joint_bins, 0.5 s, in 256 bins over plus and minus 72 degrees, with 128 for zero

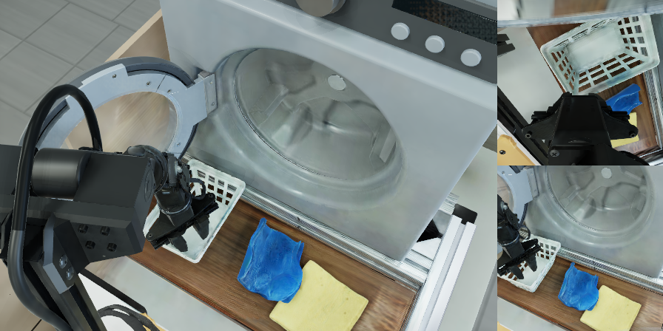R joints 24 5 50 -7 33 -34, 203 77 101, 5 -8 -100, 91 -40 7, 21. Camera -6 -139 715, 47 28 -84, 51 -86 0

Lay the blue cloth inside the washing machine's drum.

110 132 124 143 128 130 132
